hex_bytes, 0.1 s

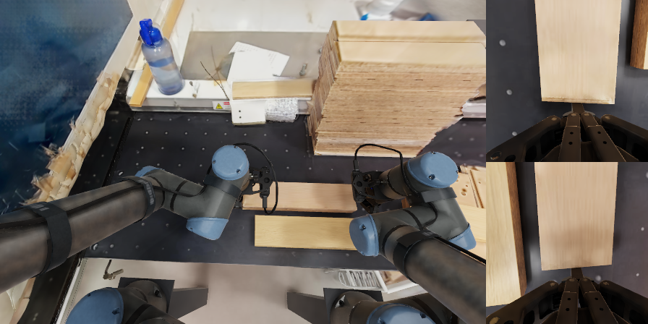R 373 705 253, -4 99 16, 4 -16 99, 0. L -20 704 270, 5 99 15, -3 15 -99, 0. Camera 742, -1 87 49, 100 1 0

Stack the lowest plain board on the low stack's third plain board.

7E47FC8007FF7F87FFFFB7DF802801800800800FFE
